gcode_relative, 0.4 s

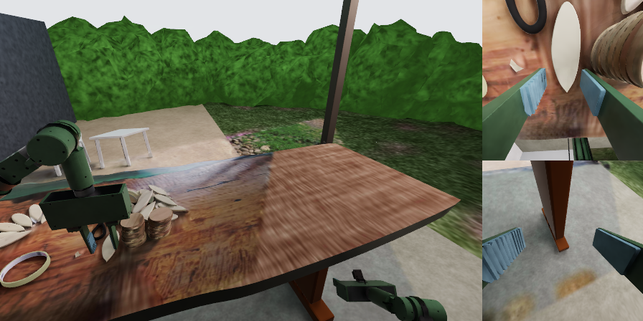R 684 -388 -306, 74 2 -67, 2 -100 -1, 86. L 545 332 28, 0 0 -100, 24 -97 0, 45. Base. Camera 132 -1 456, 90 0 -44, 0 -100 0

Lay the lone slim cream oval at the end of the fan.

T2 G91 G1 X1.1 Y-0.6 Z-3.4 A-0.1 B-0.1 C0.2 S44.6
